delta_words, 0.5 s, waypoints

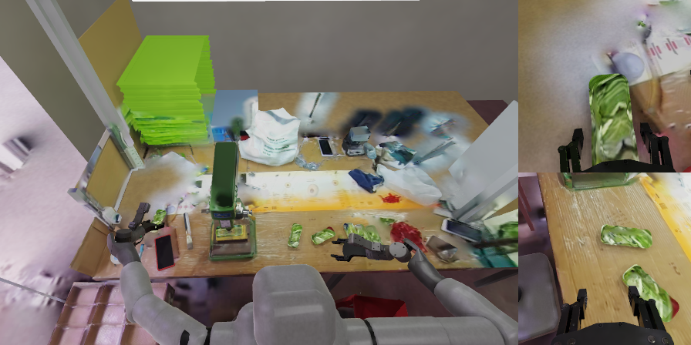R 331 1041 408, -75 59 29, 23 -17 96, 51. L -527 1154 589, 12 72 68, 99 0 -17, 72. Camera 1173, 0 78 62, 100 0 0

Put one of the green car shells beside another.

R right 0 tipaway 0 open 1 L right 2 up 5 away 1 cw 1 close 35
